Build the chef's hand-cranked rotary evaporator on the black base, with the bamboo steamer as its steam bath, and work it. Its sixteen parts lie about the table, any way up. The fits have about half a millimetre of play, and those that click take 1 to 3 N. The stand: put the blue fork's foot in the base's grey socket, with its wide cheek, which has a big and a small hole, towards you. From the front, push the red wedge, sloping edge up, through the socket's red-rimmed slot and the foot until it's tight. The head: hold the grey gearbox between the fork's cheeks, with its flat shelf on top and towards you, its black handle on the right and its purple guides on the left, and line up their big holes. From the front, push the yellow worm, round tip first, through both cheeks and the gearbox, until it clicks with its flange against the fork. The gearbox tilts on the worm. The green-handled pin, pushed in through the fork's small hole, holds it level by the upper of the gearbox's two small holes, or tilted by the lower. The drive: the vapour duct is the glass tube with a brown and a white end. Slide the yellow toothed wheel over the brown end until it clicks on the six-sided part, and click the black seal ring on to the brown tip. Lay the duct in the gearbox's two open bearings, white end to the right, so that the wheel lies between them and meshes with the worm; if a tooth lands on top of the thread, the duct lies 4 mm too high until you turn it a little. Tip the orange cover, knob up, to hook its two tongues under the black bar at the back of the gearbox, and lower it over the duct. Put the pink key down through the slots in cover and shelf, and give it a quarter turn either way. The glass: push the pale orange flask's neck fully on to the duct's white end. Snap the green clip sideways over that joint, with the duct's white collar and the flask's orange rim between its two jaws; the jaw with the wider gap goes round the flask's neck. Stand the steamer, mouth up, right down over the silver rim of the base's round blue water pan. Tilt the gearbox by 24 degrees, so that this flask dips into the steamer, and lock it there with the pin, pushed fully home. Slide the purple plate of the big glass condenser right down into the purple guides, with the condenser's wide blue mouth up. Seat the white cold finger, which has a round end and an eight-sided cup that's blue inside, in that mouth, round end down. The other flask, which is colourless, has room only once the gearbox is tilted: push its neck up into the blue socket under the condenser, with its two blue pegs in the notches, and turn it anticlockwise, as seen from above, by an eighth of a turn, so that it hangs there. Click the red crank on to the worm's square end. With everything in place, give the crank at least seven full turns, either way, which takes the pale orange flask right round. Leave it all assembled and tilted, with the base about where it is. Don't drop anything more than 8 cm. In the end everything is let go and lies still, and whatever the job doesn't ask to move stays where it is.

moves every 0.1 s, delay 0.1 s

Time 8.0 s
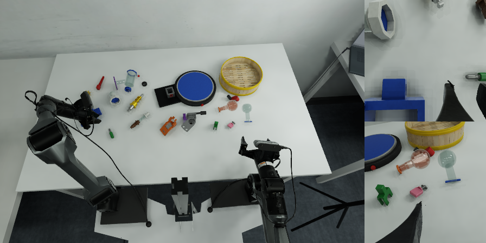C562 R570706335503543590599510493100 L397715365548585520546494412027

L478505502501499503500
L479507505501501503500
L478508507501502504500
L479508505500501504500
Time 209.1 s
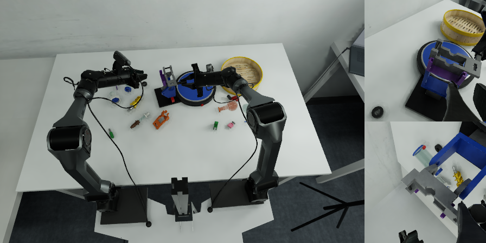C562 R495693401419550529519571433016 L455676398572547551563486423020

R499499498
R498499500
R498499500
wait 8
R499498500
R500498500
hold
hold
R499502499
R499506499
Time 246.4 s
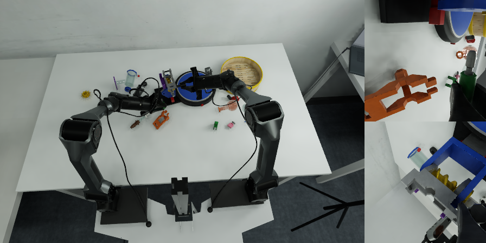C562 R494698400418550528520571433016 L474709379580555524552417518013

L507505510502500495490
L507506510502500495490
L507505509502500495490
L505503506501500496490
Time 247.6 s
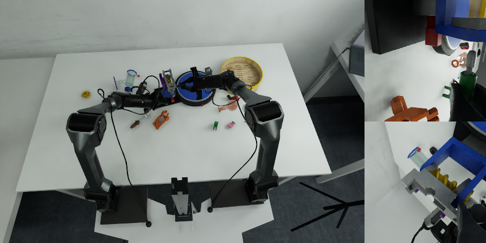C562 R494698400418550528520571433016 L476711385583550525548413514013

hold
hold
hold
hold
hold
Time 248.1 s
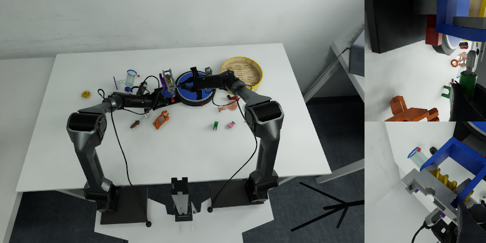C562 R494698400418550528520571433016 L477711385583549525547413515013

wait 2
L499500501
L499500503
L499500504
L499501505
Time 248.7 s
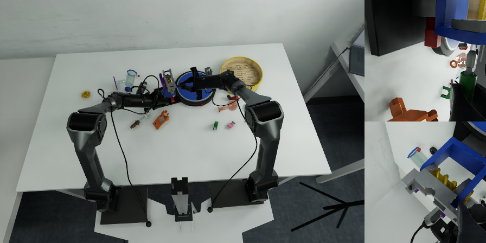C562 R494698400418550528520571433016 L476711386583549526547413514013

L499501504
L498501504
L498501504
L498502504
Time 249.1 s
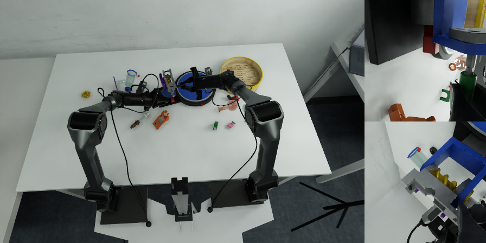C562 R494698400418550528520571433016 L476711388584548526546412514013

L499501502
hold
hold
hold
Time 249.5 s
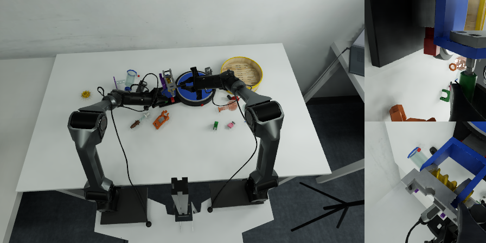C562 R494698400418550528520571433016 L476711388584548525546412515013

L499501502
L499501503
L499501505
L498501507
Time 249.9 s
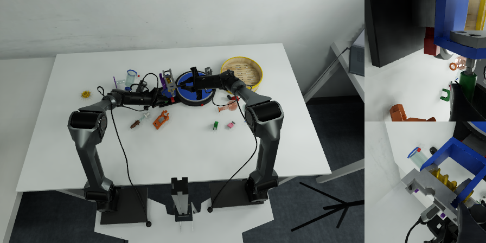C562 R494698400418550528520571433016 L476711388584549524546413515013

L498501508
L498501510
L498501510
L498501506
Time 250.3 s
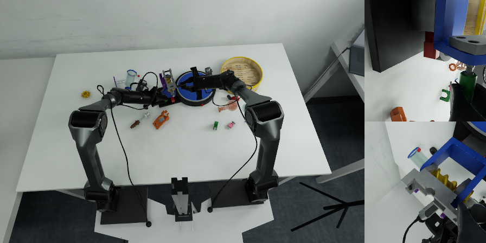C562 R494698400418550528520571433016 L475711390584548524546412515013

L498501503
L499501503
L499501502
L499501503
L499501503
L499501502
L499501502
L499501502
L499501502
hold
L499500502
L499500502
L499500504
L499500503
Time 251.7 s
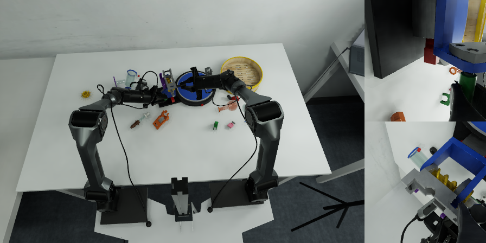C562 R494698400418550528520571433016 L474711392583549527547413514013

L499500502500500500490
L497499503
L498499502
L498499502
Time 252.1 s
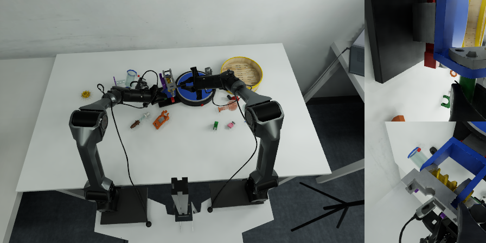C562 R494698400418550528520571433016 L474711392583550526548413514013

L500500500
L502500498500501499490
L503500497499502499490
L503500497
L502500497
L502500497
L502500498
L502500497
L502500498
L501500498
L501500498
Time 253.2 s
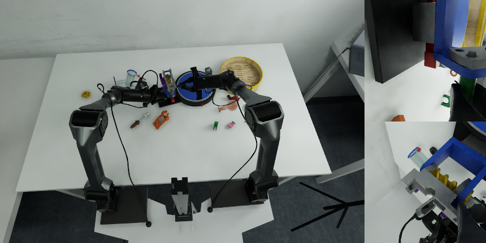C562 R494698400418550528520571433016 L474711392583550526548413514013

L501500498
hold
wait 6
R500499500500500500514 L501500499500500500514
R500500500500500500513 L501500499500500500514
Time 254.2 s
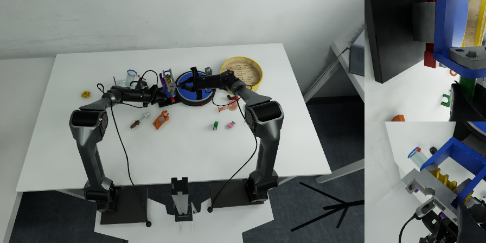C562 R494698400418550528520571433018 L474711392583549526547413514015

R500500500500500500509 L501500499500500500511
R501499502
R502500502
R502500502
R502500502
R506498500 L495498499
R511496498 L489495499
R513493496 L485493498
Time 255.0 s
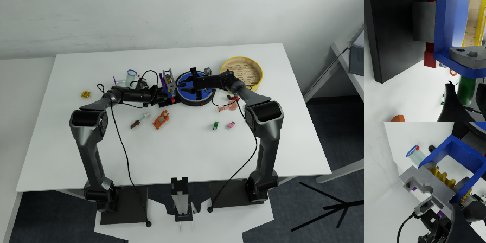C562 R494698399418550527521571432027 L474711392583549525547413515025

R514491496 L484491496
R512491496 L485492496
R511492496 L487493496
R510493496 L488494496
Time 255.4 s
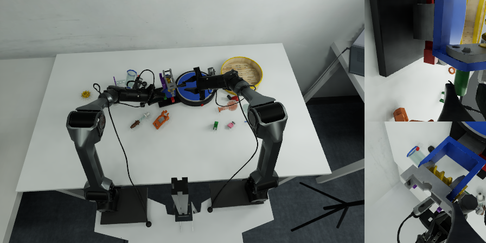C562 R498697399418550528520571432027 L471709392583549526547413515025

R509493496 L488494496
R509493496 L488494496
R508494497 L490495497
R506495498 L493496497
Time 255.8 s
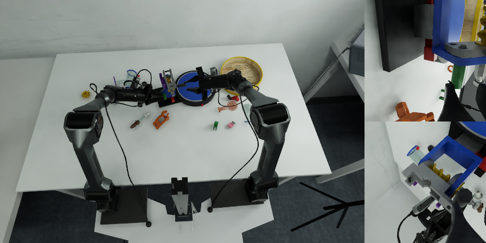C562 R500695398418550528521571432027 L469708391583549526547413514025

R503496499 L495497498
R502497500 L496498498
R502497500 L496498498
R502497500 L496498498
R502497500 L496499499
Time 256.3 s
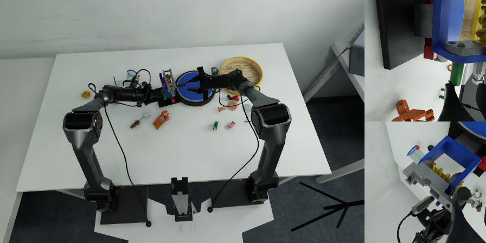C562 R501694397418550528521571433027 L468707390583549525547413514025

R501498500 L498499499
L499500500
hold
hold
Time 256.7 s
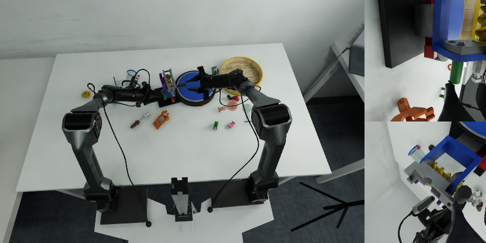C562 R501694397418550528521571433027 L467707390583549525547413514025

hold
R501500501503498499500 L500503496501502504507
R501500501507496497500 L501507491503505507507
R502500503513493495500 L498512485505509512500
R503499505518490494500 L495517482507512516500
R504499507520489493500 L494519481509514519500
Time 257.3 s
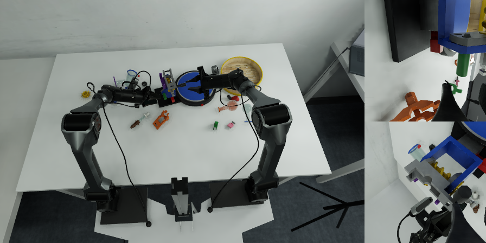C562 R502694397418550528527577442027 L466709386580557520556418508031

R504499508521489493500 L492519481510514520500
R503500508521489492500 L490517483510514519500
R503502508521489492500 L489516485510515519500
R502502509520489493500 L487515487510515519500
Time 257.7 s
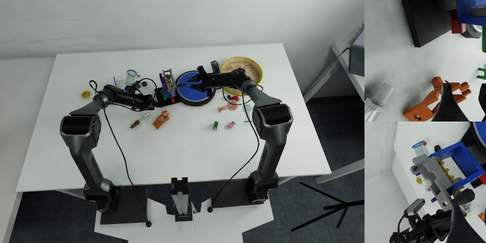C562 R503693399418549529539585465027 L463714379570571513572431491031

R503503509520489493500 L487514488511515519500
R503502509520489493500 L485512489511515518500
R503502509520490493500 L485511491511515518500
R503501509520490493500 L484509493511514517500
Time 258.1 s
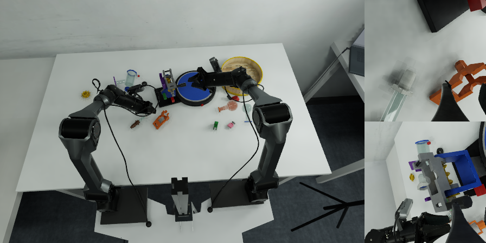C562 R504693401418549529548587489027 L458717375556582509581448473031

R503501509520490493500 L484508495511514517500
R503501509520490493500 L484507497511514516500
R502501509520490493500 L484506499511514515500
R502501509519490493500 L485504500511514515500
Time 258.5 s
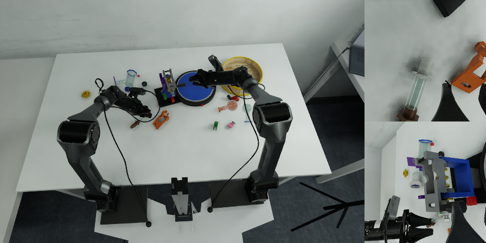C562 R506693403418549530554583514027 L452719372543590509583465456031

R502501509519490493500 L485503501511514514500
R503501508519491494500 L486501502510513513500
R503502508519491493500 L487501503510512513500
R503502508519491493500 L489500504509512512500
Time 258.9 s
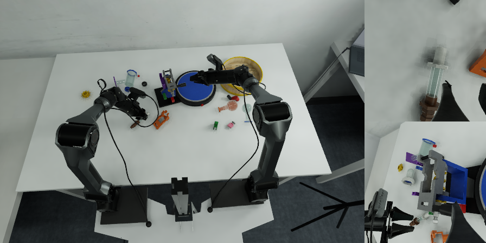C562 R507692404418548532557573537027 L447720371531594511579481442031

R503502508519491493500 L489499504509512511500
R503502508519491494500 L490498505509511510500
R503501509518491494500 L491498505509510510500
R502501509518491494500 L496499505507507506500
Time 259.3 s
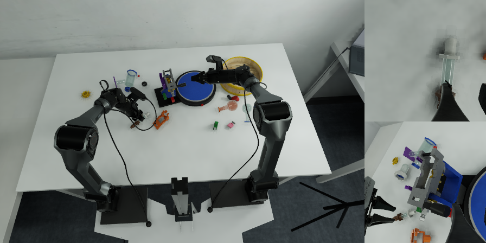C562 R508693406418547533557560557027 L442719371521597515574494433031

R502501508517491494500 L500499505504504503500
R503501508517492494500 L502500505503502501500
R503501508517492494500 L503499504503502501500
R503501508517492494500 L503499504503502501500
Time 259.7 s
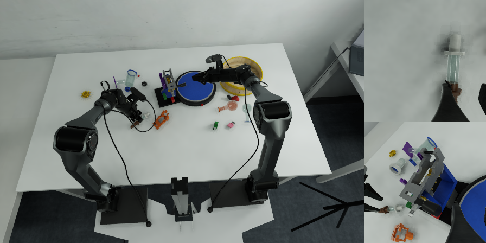C562 R509692407418546533554546570027 L442719371519597516572497431031

R502501508517492494500 L503499505
R502501507516492494500 L503500504
R502501507516493494500 L502500503
R502502506511495496500 L501500502
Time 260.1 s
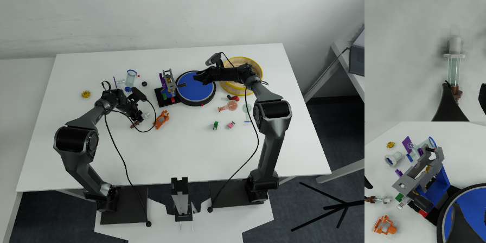C562 R510692409418546534549526583027 L442719372518597518571499430031

R501502505506497499500
R500502504
R499502504
R498501504
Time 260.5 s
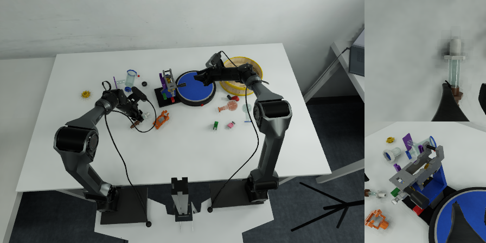C562 R511692409418546534547521586027 L442719372518597518571500429031

R498501504
R499501503
hold
hold
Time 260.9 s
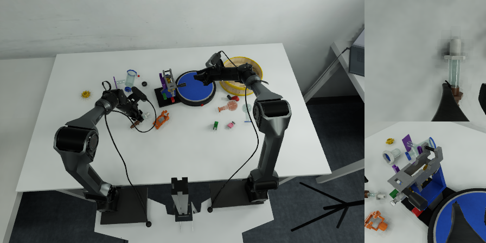C562 R511693410417545534547521586027 L442719372518597518571500429031

hold
hold
L502510502
L504517503
L505522504
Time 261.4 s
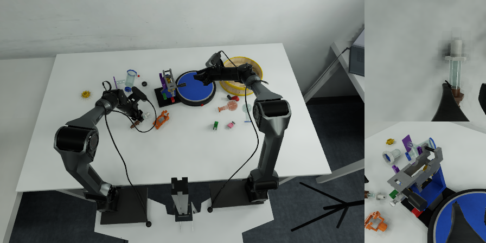C562 R511693410417545534547521586027 L443721373518597519571501429031

L505522502
L504519501
L504515500
L503513499
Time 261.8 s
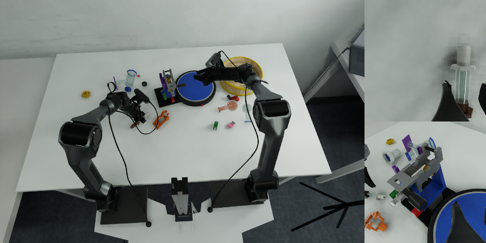C562 R511693410417545534547521586027 L443726374518597519570501429031

L503512499
L503509498
L503509498
L503510498
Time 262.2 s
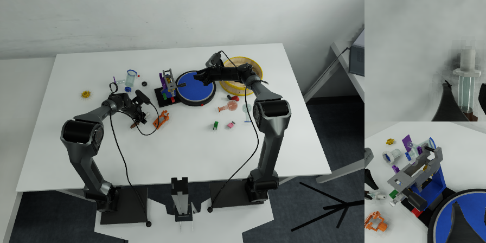C562 R511693410417545534547521586027 L444729375518597519570501429031

L502509498
L502507498
L502504497
L501504497
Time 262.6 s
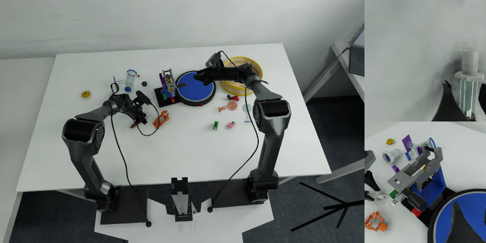C562 R511693410417545534547521586027 L444730375518597519570501429031

L501503497
L501503497
L501503497
L501502498
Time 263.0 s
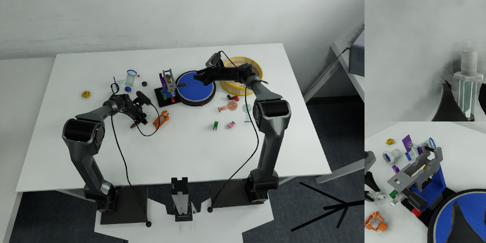C562 R511693410417545534547521586027 L445731374518597518571500429031

hold
hold
hold
L500500500500499499474
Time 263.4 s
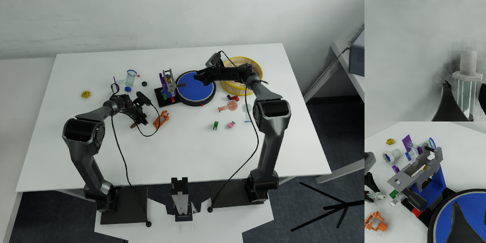C562 R511693410417545534547521586027 L445731374518597518571500429031

L500500500500500499474
L499500500500500500487
L499500501500500500491
L499500500500500500491
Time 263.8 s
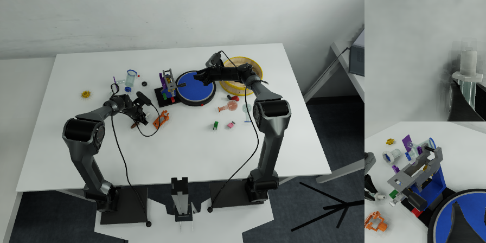C562 R511693410417545534547521586027 L445731374519597518571499429016

L499500500500500500491
L498496500
L499492500
L499483500
L499473500
L499475501
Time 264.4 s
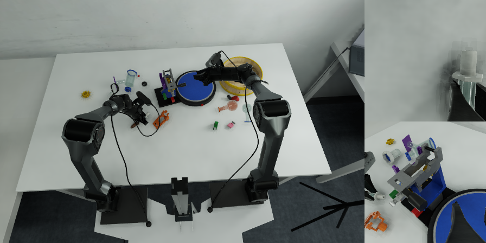C562 R511693410417545534547521586027 L445729374519597517570499429016

L499483502
L498491502
L498493502
L499493502
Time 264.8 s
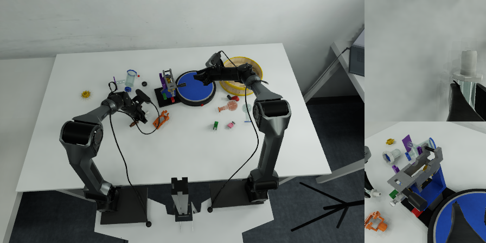C562 R511693410417545534547521586027 L445726373519597517570498429016

L499493502
L499494502
L499496502
hold
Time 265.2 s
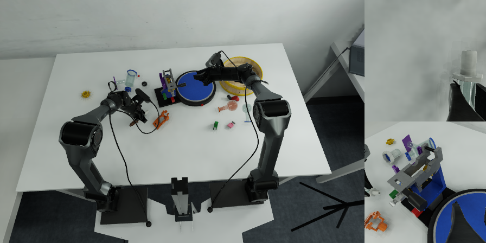C562 R511693410417545534547521586027 L445725374519597518570499429016

hold
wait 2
R497497497496502501500
R495494494492503502500
R493489490486505504500
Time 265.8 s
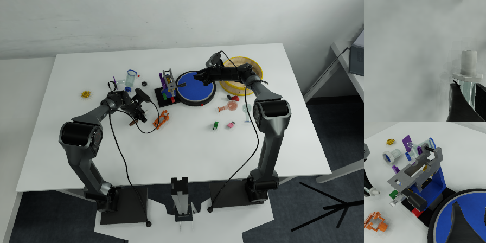C562 R511693410417545534548523585027 L445724374519597518570499429016

R493483487482507505500
R492480484480508505500
R492478483480509505500
R493479484480510505500
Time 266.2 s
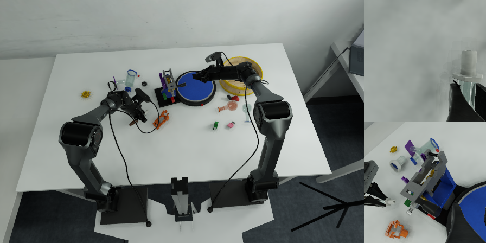C562 R509688406418548532554545571027 L445724374519597518570499429016

R493480484480510505500
R494482484480511505500
R495482484480511504500
R496482483480511504500
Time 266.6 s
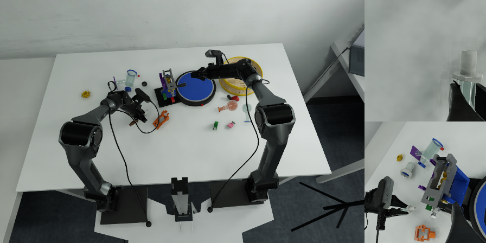C562 R507682402419550531558562552027 L445724374519597518570499429016

R496483483480512504500
R497482484481513504500
R497482484481513504500
R498483485481513504500
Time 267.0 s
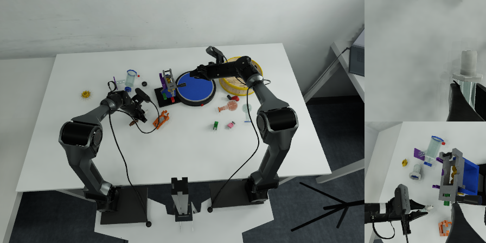C562 R506677397421554530561574528027 L445724374519597518570499429016

R498484485481514504500
R499483485482514504500
R499482485483514504500
R500482486484514504500
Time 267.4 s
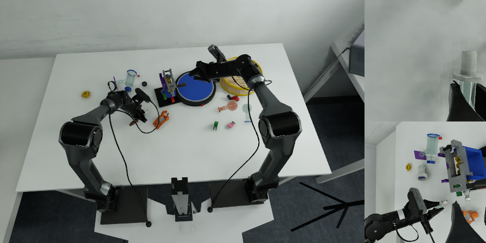C562 R505672393423557530560580501027 L445724374519597518570499429016

R500482486484515504500
R501483487484515505500
R501483487485515505500
R501483487486515505500
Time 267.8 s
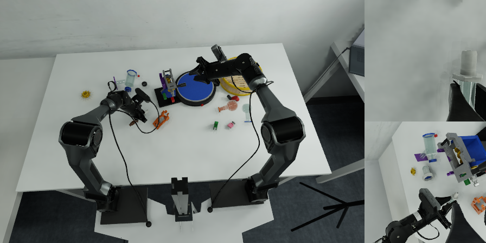C562 R505668389425559530555581479027 L445724374519597518570499429016

R501483487486515504500
R502484488487515504500 L507492504503504501490
R503485489487515504500 L515483509506507502490
R503486490489513504500 L521474513508510503490
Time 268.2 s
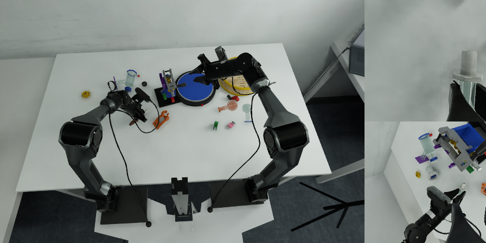C562 R506664385428561532545577454027 L446722375519596520569502427016

R503487491491512504500 L526468513509512504490
R502488492493510503500 L527467512510512504490
R502490493494509503500 L527466510510512504490
R502491494495509502500 L527465509510511504490
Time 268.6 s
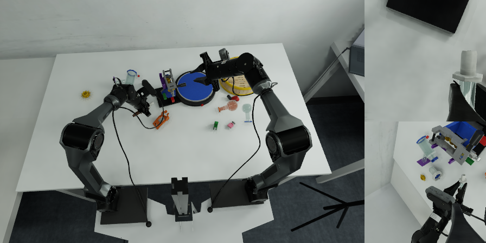C562 R506661383429562533536572441027 L454712381517594528558513420016

R503490494495509502500 L527465508510511504490
R502492495497506501500 L520475505507508503490
R502492496497506502500 L520475504508507502490
R502492496497506502500 L522472503509508502490
